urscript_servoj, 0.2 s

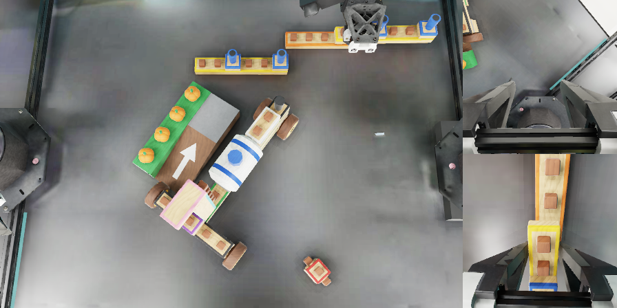R joints -49 15 23 1 53 -50, 273 -219 42, -2 0 -100, 100 2 -2, 31. L joints -45 -31 24 0 85 0, -165 297 291, -15 -15 -98, -72 70 0, 49. Camera -167 -22 774, 25 5 -97, 3 -100 -4
servoj([-0.8521, 0.2596, 0.4011, 0.0180, 0.9288, -0.8677]) # right
rq_move(126) # right
servoj([-0.7807, -0.5439, 0.4201, -0.0006, 1.4788, -0.0033]) # left
rq_move(48) # left

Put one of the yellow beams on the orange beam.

servoj([-0.8603, 0.2540, 0.3922, 0.0230, 0.9272, -0.8664]) # right
rq_move(255) # right
